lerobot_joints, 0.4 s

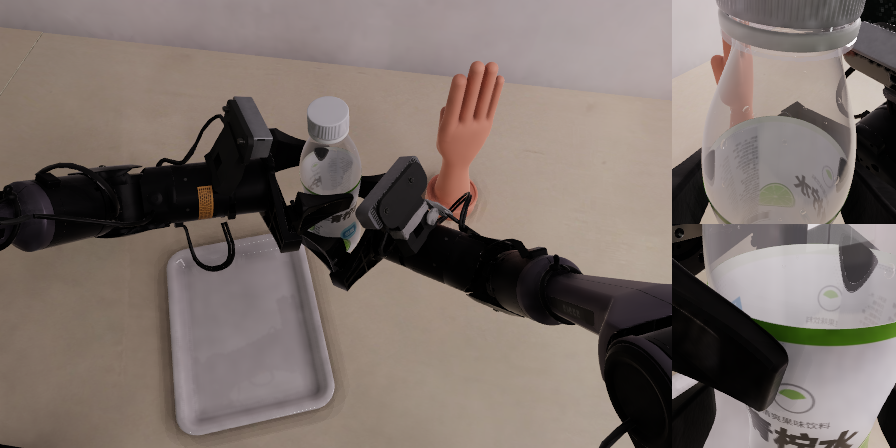R joints 27 113 -50 -54 -50 30, 350 16 153, 39 88 -29, 91 -41 -2, 87. L joints -26 95 -49 62 -39 -44, 355 19 211, 49 -83 -28, -86 -51 1, 68. Camera -8 -58 694, 53 10 -84, 19 -98 0
{"right_j1.pos": 26.7, "right_j2.pos": 113.4, "right_j3.pos": -50.3, "right_j4.pos": -54.4, "right_j5.pos": -50.1, "right_j6.pos": 29.8, "right_grip.pos": 87, "left_j1.pos": -26.2, "left_j2.pos": 94.5, "left_j3.pos": -49.5, "left_j4.pos": 61.7, "left_j5.pos": -38.6, "left_j6.pos": -43.7, "left_grip.pos": 68}

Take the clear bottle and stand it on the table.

{"right_j1.pos": 26.7, "right_j2.pos": 113.4, "right_j3.pos": -50.3, "right_j4.pos": -53.4, "right_j5.pos": -48.9, "right_j6.pos": 29.4, "right_grip.pos": 86, "left_j1.pos": -26.2, "left_j2.pos": 94.5, "left_j3.pos": -49.5, "left_j4.pos": 61.7, "left_j5.pos": -38.6, "left_j6.pos": -43.7, "left_grip.pos": 63}
